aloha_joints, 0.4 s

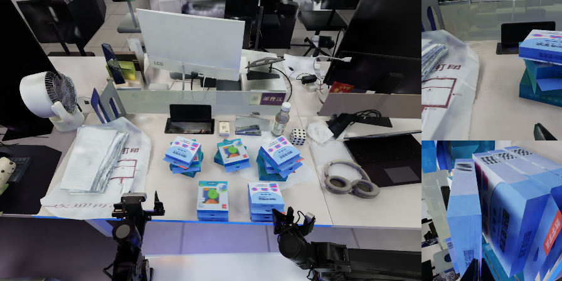R joints 78 40 13 -15 56 134, 182 -151 112, 89 23 -40, -42 4 -91, 2. L joints 4 1 1 -6 0 5, 244 313 142, 99 5 -15, 4 -100 -7, 88. Camera -99 62 858, 63 1 -77, -1 -100 -2
[0.064, 0.024, 0.010, -0.100, 0.003, 0.080, 1.00, 1.361, 0.692, 0.223, -0.258, 0.970, 2.338, 0.02]

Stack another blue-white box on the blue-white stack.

[0.064, 0.024, 0.010, -0.100, 0.003, 0.080, 1.00, 1.383, 0.738, 0.173, -0.219, 0.983, 2.397, 0.00]
